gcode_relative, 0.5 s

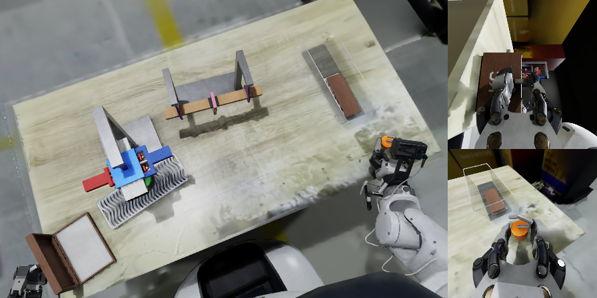R 275 -512 61, 82 -49 -30, -52 -86 -2, 41. L 335 410 118, 90 -43 -1, 0 -1 100, 31. Camera 219 -15 908, 24 -11 -96, -40 -91 0

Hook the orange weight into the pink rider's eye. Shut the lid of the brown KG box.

T1 G91 G1 X26.8 Y61.0 Z12.0 A2.3 B-2.3 C7.4 S0.0
T2 G91 G1 X4.9 Y-23.5 Z6.1 A12.7 B2.6 C0.3 S0.0
